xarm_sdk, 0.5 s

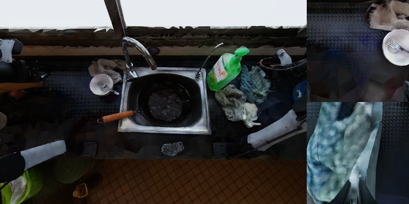R 374 -607 92, 22 13 -97, 19 -98 -9, 9. L 275 447 302, 46 1 -89, 2 -100 1, 98. Camera 30 1 725, 30 1 -95, 0 -100 -1
right.set_servo_cartesian([374.1, -606.5, 92.3, -174.6, -13.6, 9.6])
right.set_gripper_position(80)
left.set_servo_cartesian([274.8, 446.9, 301.9, 179.7, -27.5, 1.4])
left.set_gripper_position(850)

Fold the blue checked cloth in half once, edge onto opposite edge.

right.set_servo_cartesian([384.6, -609.9, 121.5, -178.9, -18.8, 10.9])
right.set_gripper_position(49)
left.set_servo_cartesian([274.7, 446.9, 302.0, 179.7, -27.5, 1.4])
